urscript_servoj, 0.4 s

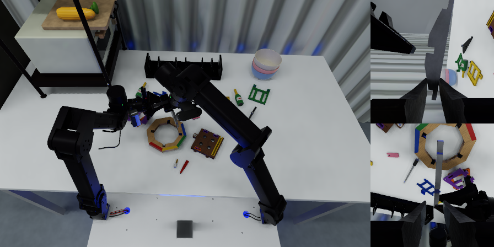R joints 51 129 149 -85 10 -155, 329 54 236, 41 21 -89, -42 91 2, 24. L joints -8 103 49 56 71 88, 370 88 196, 16 -99 -1, -4 1 -100, 17. Camera -171 4 853, 56 1 -83, 2 -100 1
servoj([0.8967, 2.2485, 2.5977, -1.4918, 0.1805, -2.7025]) # right
rq_move(185) # right
servoj([-0.1332, 1.7908, 0.8555, 0.9710, 1.2444, 1.5362]) # left
rq_move(206) # left

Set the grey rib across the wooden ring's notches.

servoj([0.8985, 2.2066, 2.4199, -1.3400, 0.1931, -2.6797]) # right
rq_move(188) # right
servoj([-0.1332, 1.7909, 0.8556, 0.9699, 1.2444, 1.5362]) # left
rq_move(255) # left
